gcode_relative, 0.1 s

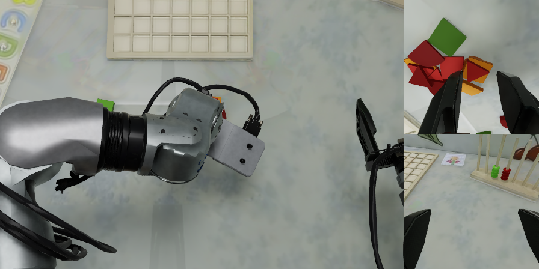R 275 -232 110, 93 19 -32, 20 -98 -1, 82. L 231 24 24, -2 3 -100, -91 41 3, 32. Camera 151 5 686, 13 1 -99, 3 -100 0

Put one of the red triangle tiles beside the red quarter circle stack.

T2 G91 G1 X0.0 Y0.2 Z-0.7 A0.0 B0.0 C0.0 S30.4
